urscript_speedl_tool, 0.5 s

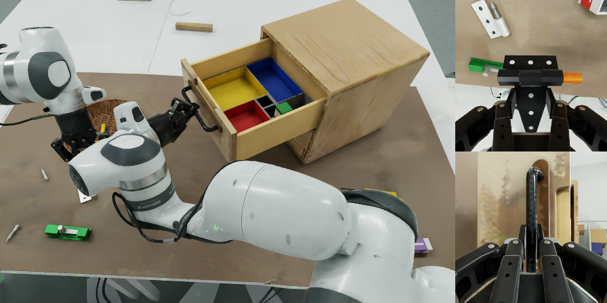R -90 588 545, 54 29 79, 29 -94 15, 13. L -359 680 423, 9 90 -42, 99 -2 16, 43. Camera 862, 0 82 57, 100 0 0

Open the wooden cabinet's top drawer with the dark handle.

speedl(in_tool([0.002, -0.002, -0.005, 0.00, 0.00, 0.00]), a=5) # right
rq_move(255) # right
speedl(in_tool([0.000, 0.000, 0.000, 0.00, 0.00, 0.00]), a=5) # left
rq_move(159) # left
